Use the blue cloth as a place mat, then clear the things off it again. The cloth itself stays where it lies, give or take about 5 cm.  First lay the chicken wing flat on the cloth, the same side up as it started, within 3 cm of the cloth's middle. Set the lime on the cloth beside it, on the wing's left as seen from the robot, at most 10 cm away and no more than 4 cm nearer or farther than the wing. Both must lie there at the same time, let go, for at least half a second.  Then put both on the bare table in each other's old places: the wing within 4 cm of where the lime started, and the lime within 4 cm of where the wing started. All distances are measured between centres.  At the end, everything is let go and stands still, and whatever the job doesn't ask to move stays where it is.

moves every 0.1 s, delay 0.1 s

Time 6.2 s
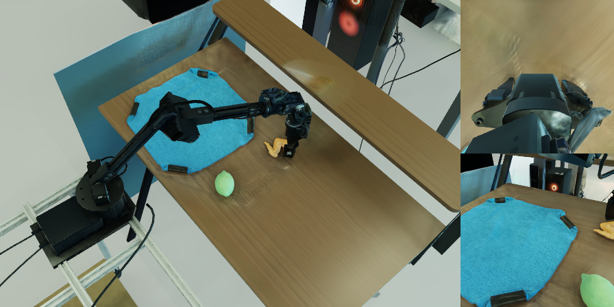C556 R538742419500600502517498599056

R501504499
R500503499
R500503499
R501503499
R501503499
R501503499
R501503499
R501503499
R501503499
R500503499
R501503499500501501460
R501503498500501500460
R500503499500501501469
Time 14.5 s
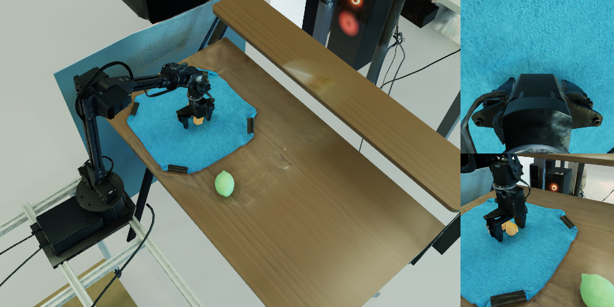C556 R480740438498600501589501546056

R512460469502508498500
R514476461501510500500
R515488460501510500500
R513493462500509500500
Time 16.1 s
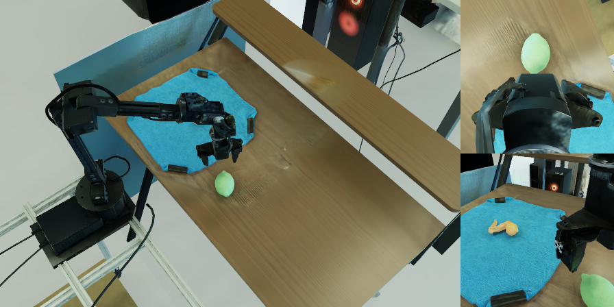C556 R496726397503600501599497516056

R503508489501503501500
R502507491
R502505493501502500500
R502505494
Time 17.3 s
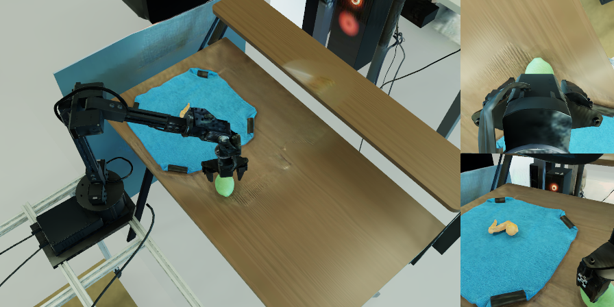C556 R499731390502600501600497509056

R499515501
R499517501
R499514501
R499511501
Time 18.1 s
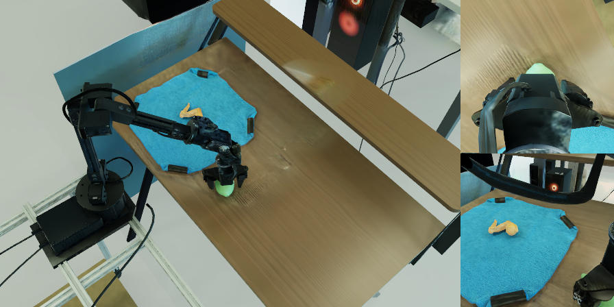C556 R499740390503600501600497509056

R499507501
R499504501
R499501501
hold
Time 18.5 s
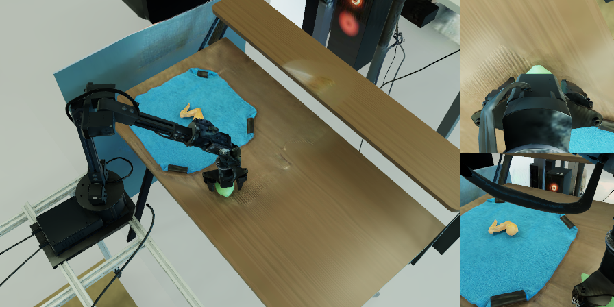C556 R499742390502600501600497509056

hold
R499500501500500500472
R499500501500500500472
R500500501500500500484
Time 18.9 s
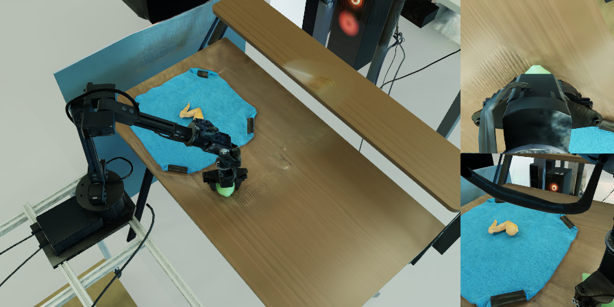C556 R499742390502600501600498509043

R500500501500500500488
R500500501500500500488
R500500501500500500488
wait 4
R498477503500499500490
R497453505500498500490
R491460516500497500490
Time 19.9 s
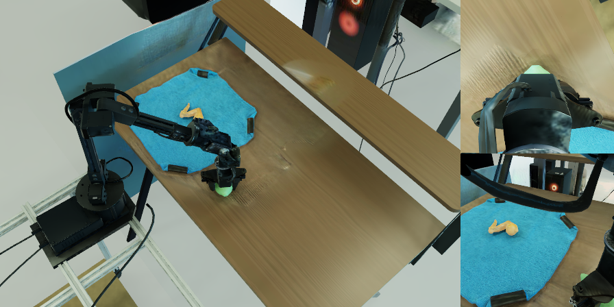C556 R497739390499600501600501509041

R488473529500495498490
R483484534500493500490
R488489524500495500490
R487493524500495500490
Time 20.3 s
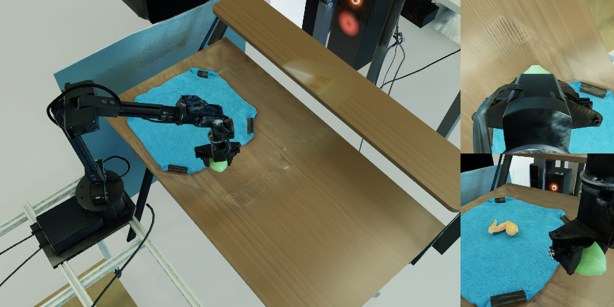C556 R495729398501600502599499513041

R483496529500495500490
R480496535500494500490
R485496526500495500490
R485497525499494500490
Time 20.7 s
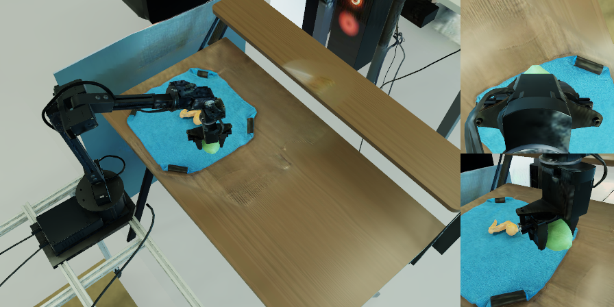C556 R490727410502600503598497518041

R482498529499495501490
R479498534499493501490
R484498524499495500490
R484499524500495500490
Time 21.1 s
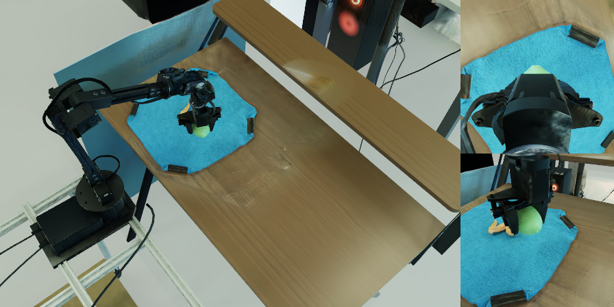C556 R484727420502600503598498522041

R483499529499495501490
R481499534499493501490
R485499525499494501490
R484500523499495500490
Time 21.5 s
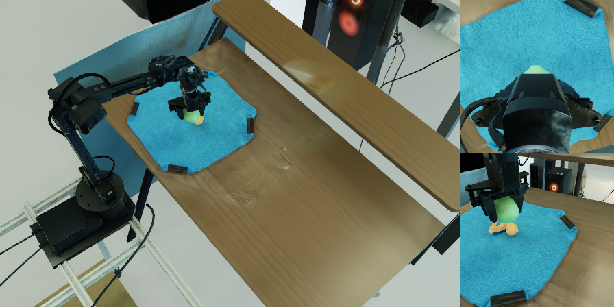C556 R478727431501600504596498527041

R483501528499495500490
R481501534499493500490
R485501524499495500490
R485505523498495500490
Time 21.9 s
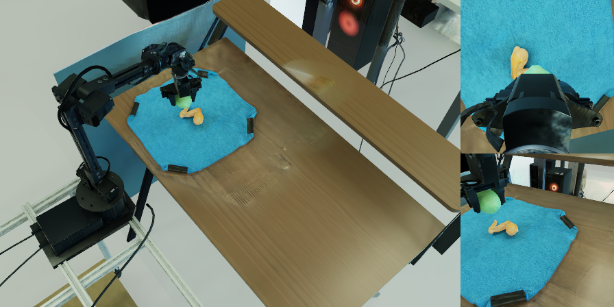C556 R473727442501600505595498532041

R485509527498495500490
R483512530499494500490
R486510521499495500490
R492513512499496500490
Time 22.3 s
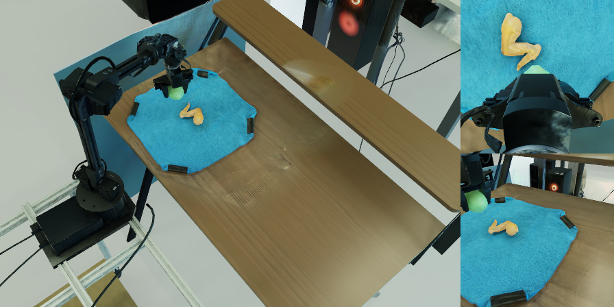C556 R466731452499600502593500538041

R496516508
R497516506500498499490
R497514504
R497511503
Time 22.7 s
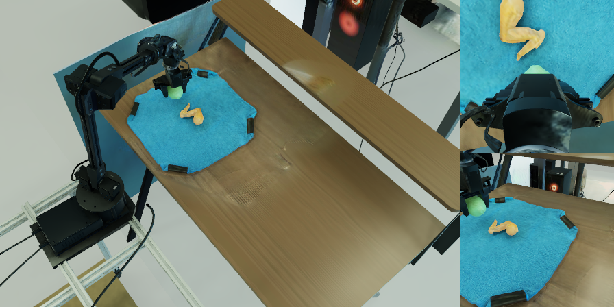C556 R466736456500600504592499540041

R497509502
R497508502499498500490
R498508502
R498507502
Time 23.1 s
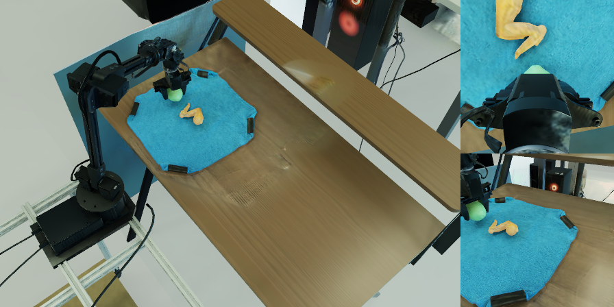C556 R465739457500600504592499540041

R498507502
R498505501
R498502500
hold
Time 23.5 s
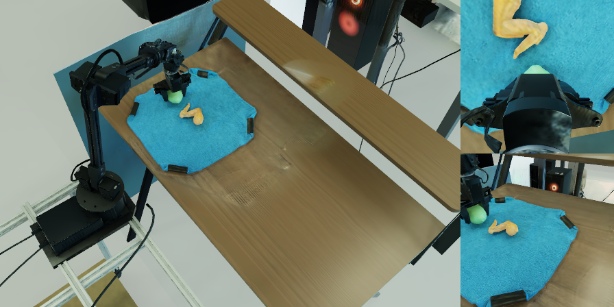C556 R465741458499600503591499541041

hold
hold
hold
hold
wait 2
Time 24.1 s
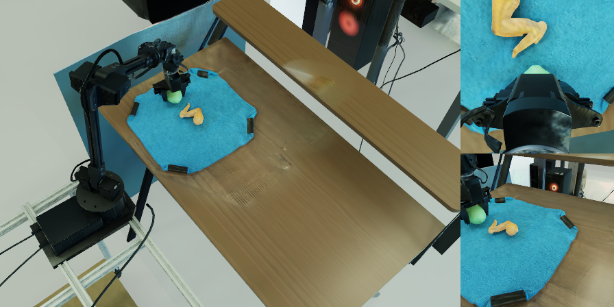C556 R464741458500600503591499541041

R500501500500499500516
R500500500500499500516
R500500501501500500512
hold
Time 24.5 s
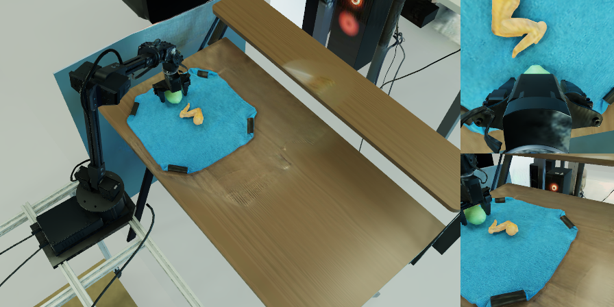C556 R464742458500600503591499542055

hold
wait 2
R500480500
R500459500
R505453493
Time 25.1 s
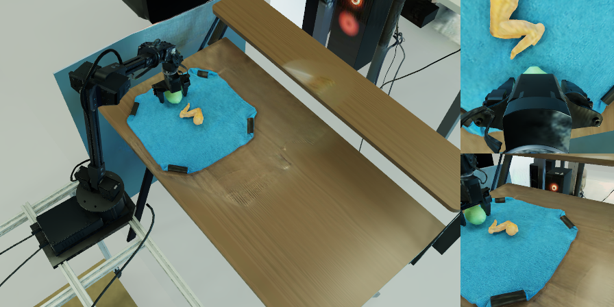C556 R464742457499600502591500542056

R511452490
R519470481501500499500
R526485474
R525492473
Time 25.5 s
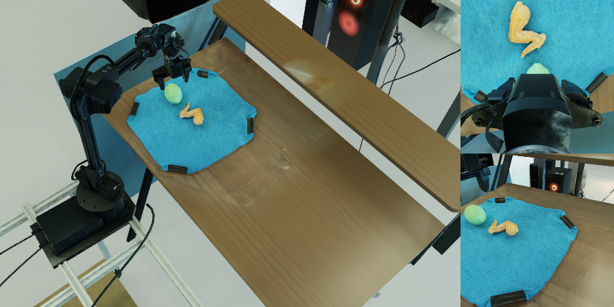C556 R468725454500600504589498545056

R525500472
R523508472499501501500
R522510475
R515505485
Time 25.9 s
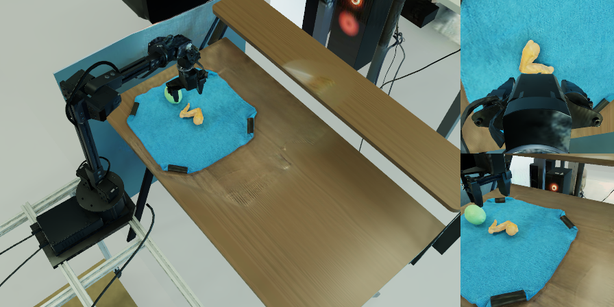C556 R476726444499600502589500545056

R508508492
R505512495
R505513494
R505511495
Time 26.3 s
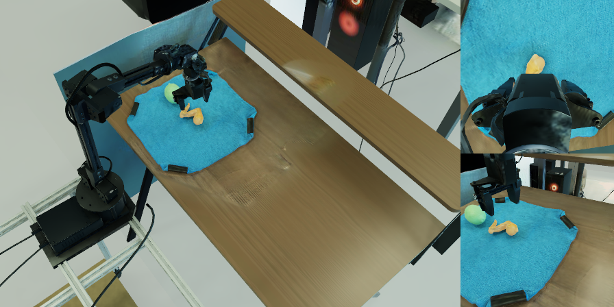C556 R479729441501600503590498544056

R504509496
R503509496
R504508496
R504508496
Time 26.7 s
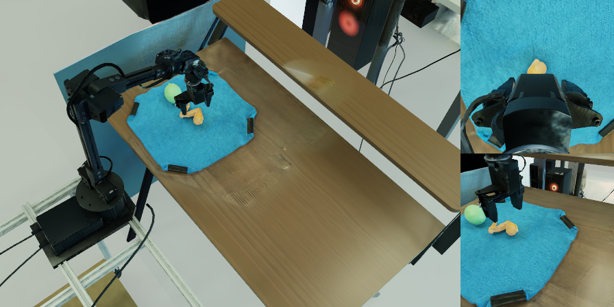C556 R480732440501600504590497544056

R503509496
R503506497
R502503497
R503501498
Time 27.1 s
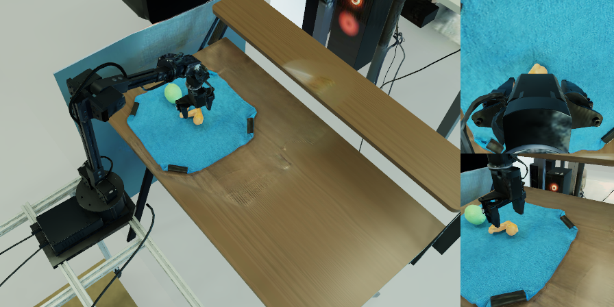C556 R480735440501600503590498544056

R502501498
R502501498
R502500498
R502500498
R502501498
R502501498
R502501498
R502500498
R502500498
R502501498
R502501498
R502507498
R502512498
R502514497
R502512497
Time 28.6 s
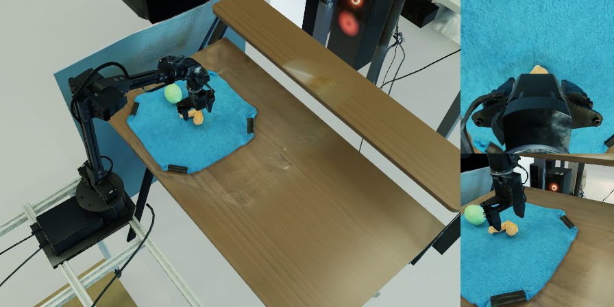C556 R481738440501600504590497544056

R502509498
R502508497
R502508497
R502509497
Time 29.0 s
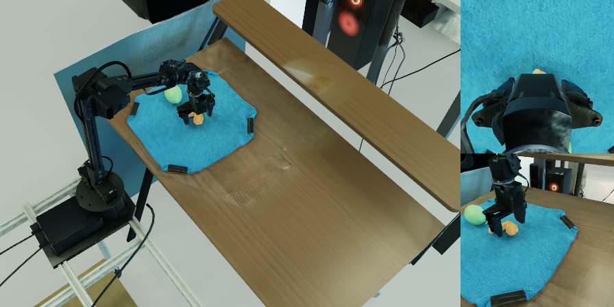C556 R481741440501600504590497544056

R502507498
R502504498
R502502498
R502501498
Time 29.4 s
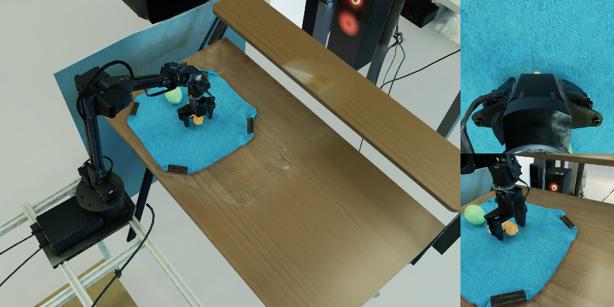C556 R481743440501600503590498544056

R502501498
R501500498
hold
hold
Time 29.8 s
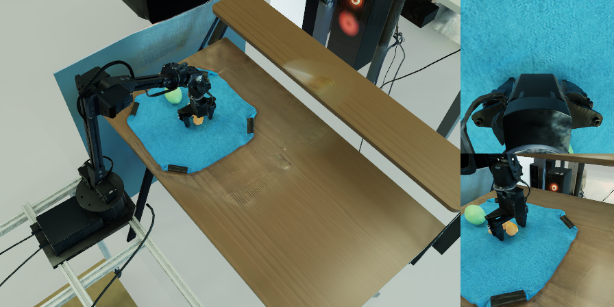C556 R481744439501600503590498544056

hold
R501500499500500500460
R501500500500500500460
R500500500500500500469
R500500500500500500481
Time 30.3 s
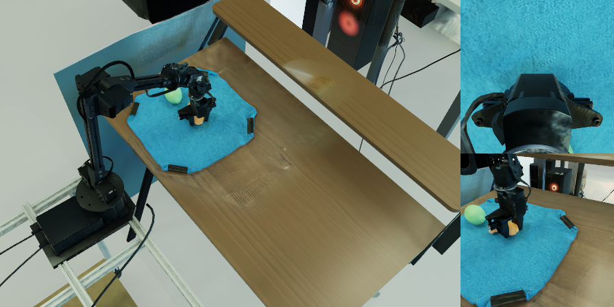C556 R481744439501600503590498544031

R500500500500500500482
R500500500500500500482
R500500500500500500483
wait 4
R501478498
R502457497
R506462484
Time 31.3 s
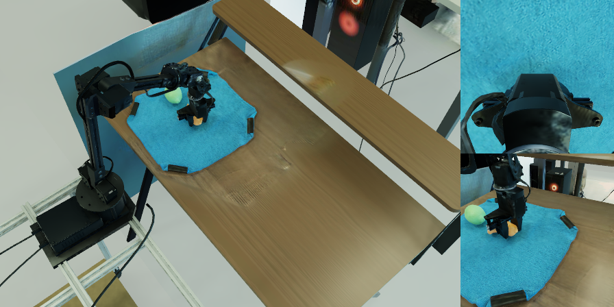C556 R480741438499600501590501544029

R512473474
R513483467
R514488466
R513494464
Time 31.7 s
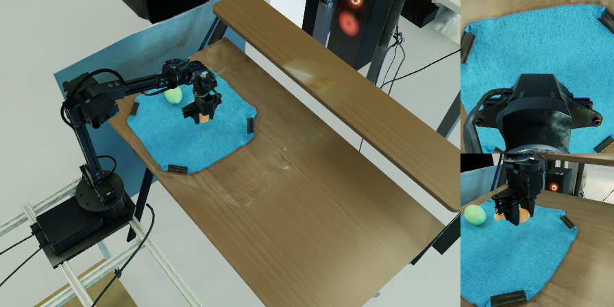C556 R486731429502600503589497546029

R512496463
R512496463
R512497463
R512498463
